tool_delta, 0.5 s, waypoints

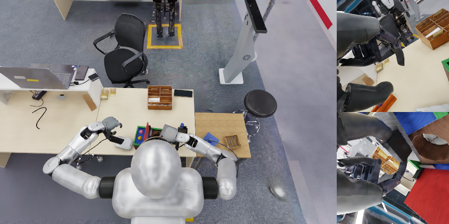R -8 1252 479, -1 95 31, -91 -14 38, 43, tips 48 118 110, 43 172 116, 15 109 55, -1 115 59, -24 114 57. L -328 1167 511, 0 99 12, -65 9 -75, 36, tips 42 -119 95, 44 -151 129, 17 -105 64, 1 -110 63, -23 -110 63. Camera 1402, 0 88 48, 100 0 0

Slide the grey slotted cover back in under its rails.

R603536478484506475457t500500500i500500500l500500500 L500500500500500500505t500500499r500500500l500500500
